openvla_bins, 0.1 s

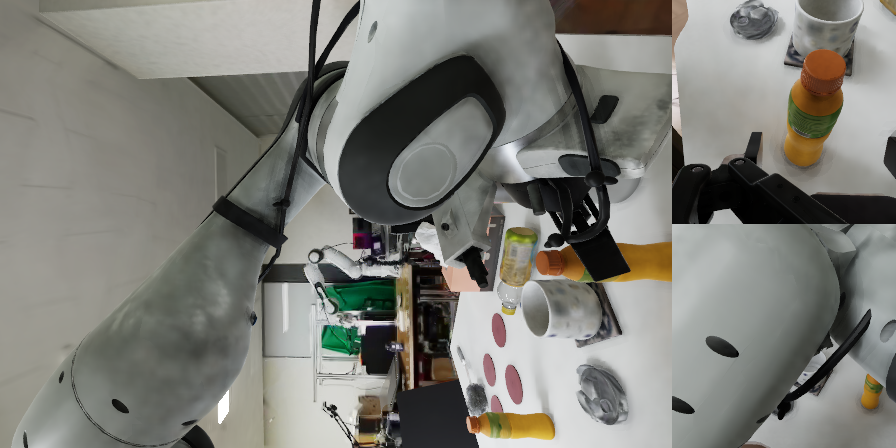R 278 14 362, 69 50 52, 4 -75 66, 84. Camera 386, -100 2 7

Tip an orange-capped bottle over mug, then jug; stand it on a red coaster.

130 129 129 128 128 128 254
